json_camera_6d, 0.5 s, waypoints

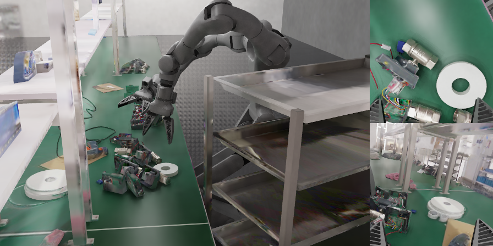R -267 -68 1989, -35 48 -80, -93 -30 23, 119. L -123 64 1773, -19 94 30, 90 28 -33, 119. Camera 815, 0 -94 -34
{"right": {"position": [-0.267, -0.068, 1.989], "rotation": [0.134, -0.825, -0.549, -0.926, -0.302, 0.228], "gripper": 0.119}, "left": {"position": [-0.123, 0.064, 1.773], "rotation": [0.396, -0.208, 0.894, 0.899, 0.284, -0.332], "gripper": 0.119}}

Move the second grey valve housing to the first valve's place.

{"right": {"position": [-0.266, -0.068, 1.989], "rotation": [0.136, -0.825, -0.549, -0.925, -0.303, 0.227], "gripper": 0.120}, "left": {"position": [-0.183, 0.075, 1.828], "rotation": [0.844, -0.013, 0.537, 0.515, 0.304, -0.802], "gripper": 0.119}}
